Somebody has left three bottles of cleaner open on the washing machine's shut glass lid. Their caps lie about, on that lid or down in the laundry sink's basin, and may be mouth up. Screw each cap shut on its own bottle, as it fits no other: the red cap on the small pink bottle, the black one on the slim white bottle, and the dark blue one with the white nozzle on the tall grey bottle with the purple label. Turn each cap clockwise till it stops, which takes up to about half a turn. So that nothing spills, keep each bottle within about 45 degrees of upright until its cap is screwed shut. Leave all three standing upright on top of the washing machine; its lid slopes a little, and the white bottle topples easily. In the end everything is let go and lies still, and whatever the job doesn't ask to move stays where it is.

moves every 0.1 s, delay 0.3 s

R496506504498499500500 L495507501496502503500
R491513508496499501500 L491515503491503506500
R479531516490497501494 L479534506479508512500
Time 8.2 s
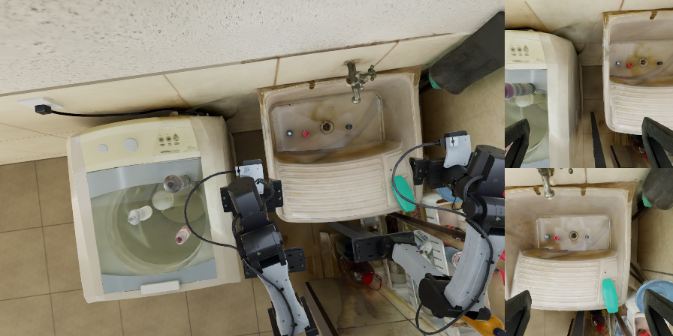C588 R615726262494587548599500514098 L499727246494588547599501513099

R468546523486496502494 L470550507469512518500
R460558525483497501493 L463560505460517522500
R457562524483498500500 L459562502456520525500
R455562520485501499494 L456559498454522526500
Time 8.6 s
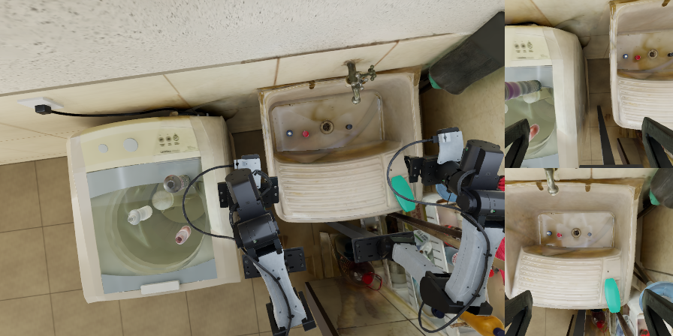C588 R609733266491591541598502519093 L494736249489594533599509507099

R455561518486502499500 L454555497453523527500
R455562514487505499494 L453550497453524526500
R456563512488507498500 L453546497454525526500
R456565509489509498493 L455538498456524524500
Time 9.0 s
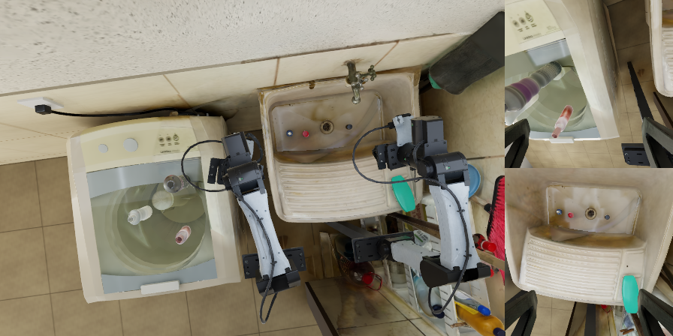C588 R593753271489597520597506524086 L482757253471595494594527478099

R455565508489511498495 L457532499458523523500
R457567507490514498492 L461525500461521521500
R458568506491517499494 L464520502464520519500
R460569507492521500491 L468512503468519516500
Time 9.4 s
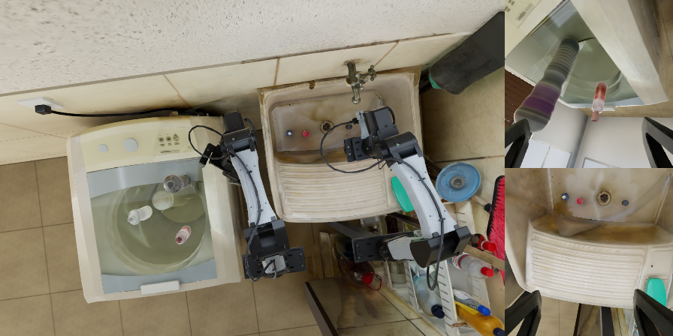C588 R578774274492599507598506520078 L469775253448577464579528445099

R461570508493523500493 L471507504472517514500
R462571511494527502492 L475503504475515512500
R462570516495530504495 L478502504477513510500
R463567525497534506500 L483499503480510508500
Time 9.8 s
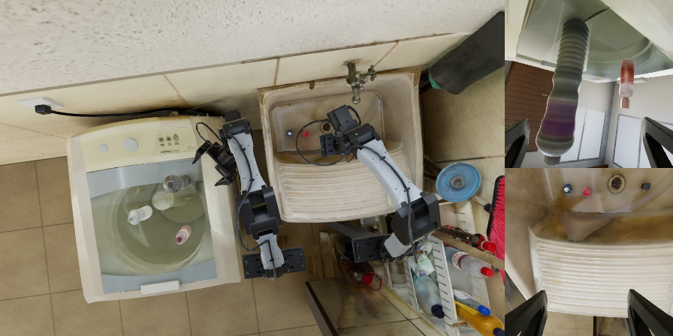C588 R565797276495600498600505504067 L460785253431555453564517425099

R464566531498537507500 L486497502483508506500
R469567535499540508500 L490494500487506505500
R473568536499541509500 L493492497490504503500
R478567536499542509500 L495492496492502502500
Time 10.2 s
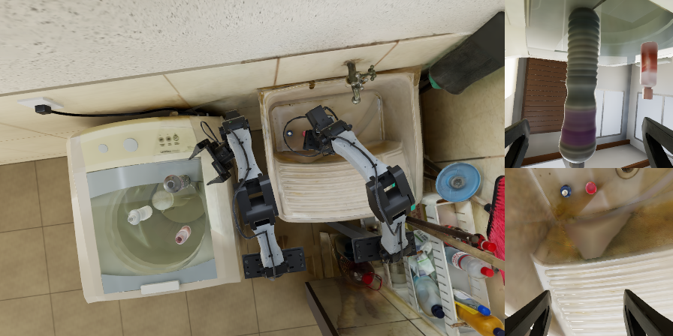C588 R555821281492600495596507475063 L456788255423543453555509417099

R483565538499542509500 L496494496492502501500
R488562534499540507500 L496494495493501501500
R493559531499538506500 L496494495493501501500
R496555521499532503500 L497495495493501501500
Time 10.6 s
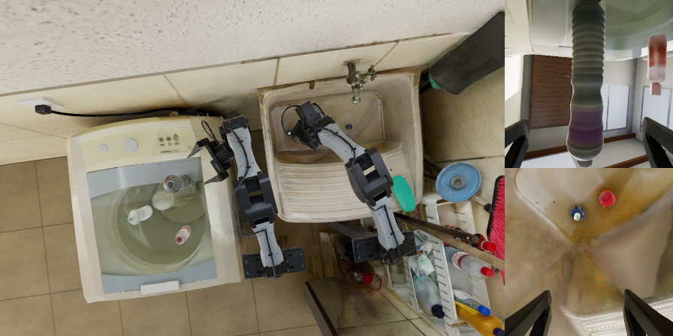C588 R547843291483599499579513441063 L455788256421540454553508416099

R496553514499528501500 L498496496494500500500
R497547505499523498500 L500498497496500500500
R499544500500519496500 L500499498
R500538493500515494500 L501499498
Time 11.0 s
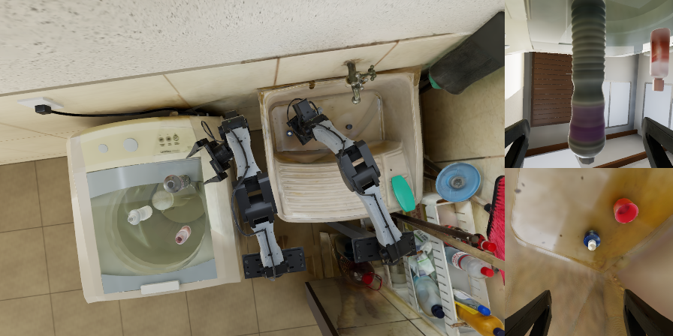C588 R544861299479598505555516418063 L454787255420538453552505415099

R498533490500511493500
R499526490500508494500
R502520493500506494500
R505514495499504495500
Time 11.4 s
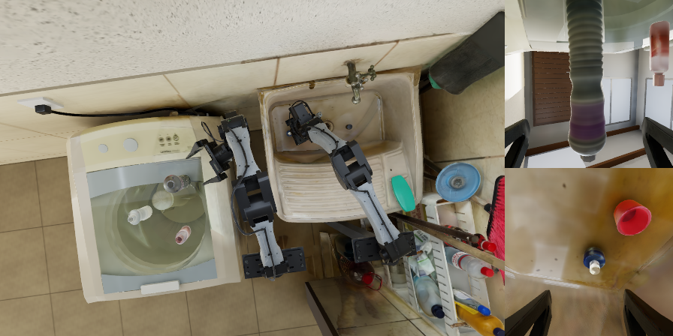C588 R543873299482598509542516411063 L454786255420537452552503415099

R506510496499503496500
R507509494499502496500
R507510492498501496500
R508510492498501496500
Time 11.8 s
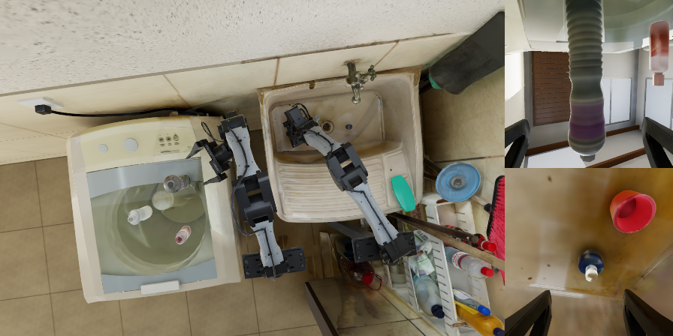C588 R542875299484598511539516409063 L454786255420537452552503415099

R508510491498501496500
R507509491498501496500
R505508492498501497500
R503506493
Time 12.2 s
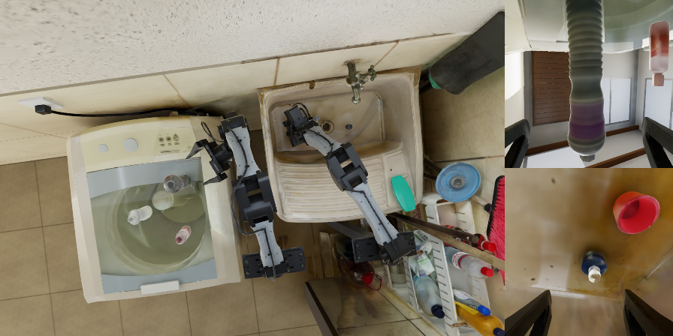C588 R542875300485598511538517409063 L454786255420536452552503415099

R502503495
R501501498
hold
hold
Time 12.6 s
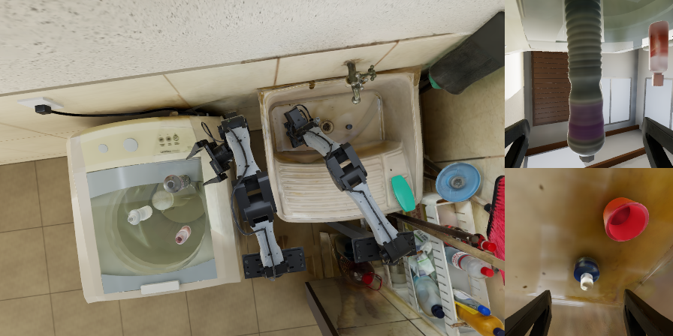C588 R543878298487599511538515409063 L454786254420536452552503415099

R498504501 L495503499
R496508502 L490506496
R493516504 L479512490
R491521505 L469516486
R492520504 L464515487
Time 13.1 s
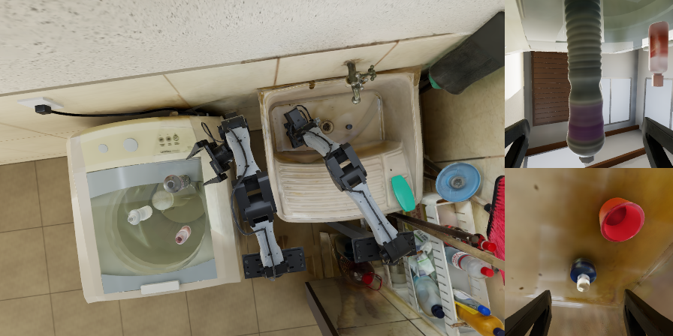C588 R543879298487599510538514409063 L454788254420537452553503415099

R495516503 L463510492504502502500
R497508502 L466504499505503503500
R497502504 L470502502505504504500
R498500503 L476498505505504504500
